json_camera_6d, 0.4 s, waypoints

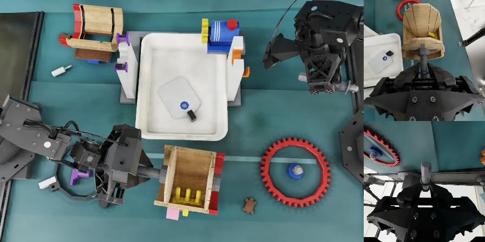R 352 -87 735, 55 54 64, 35 -84 42, 19. L -74 108 679, 67 33 66, -18 94 -29, 22. Camera 785, -1 -30 -95
{"right": {"position": [0.352, -0.087, 0.735], "rotation": [-0.761, 0.008, 0.649, 0.348, -0.839, 0.418], "gripper": 0.019}, "left": {"position": [-0.074, 0.108, 0.679], "rotation": [0.721, -0.078, -0.688, -0.178, 0.940, -0.293], "gripper": 0.022}}

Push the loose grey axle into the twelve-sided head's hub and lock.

{"right": {"position": [0.334, -0.100, 0.697], "rotation": [-0.716, 0.420, 0.557, -0.107, -0.855, 0.507], "gripper": 0.006}, "left": {"position": [-0.074, 0.108, 0.679], "rotation": [0.721, -0.080, -0.688, -0.177, 0.939, -0.294], "gripper": 0.009}}
